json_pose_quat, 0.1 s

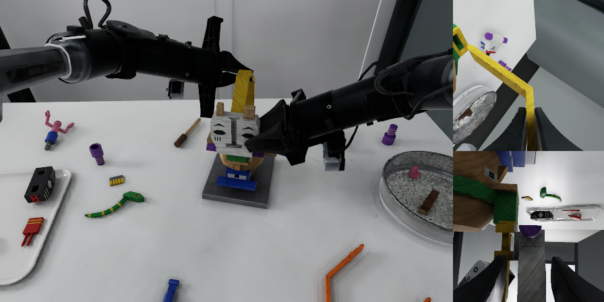R 390 -66 166, 18 84 -50, -98 21 0, 35. L 513 -52 213, 41 -82 -39, 59 -9 80, 6. Camera -2 -21 470, 76 1 -65, 0 -100 -1
{"right": {"position": [0.390, -0.066, 0.166], "rotation": [0.389, -0.544, 0.674, 0.312], "gripper": 0.035}, "left": {"position": [0.513, -0.052, 0.213], "rotation": [0.550, 0.738, 0.391, -0.013], "gripper": 0.006}}

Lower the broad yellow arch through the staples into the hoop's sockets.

{"right": {"position": [0.390, -0.066, 0.167], "rotation": [0.391, -0.542, 0.676, 0.311], "gripper": 0.036}, "left": {"position": [0.513, -0.050, 0.184], "rotation": [0.530, 0.751, 0.393, -0.009], "gripper": 0.000}}
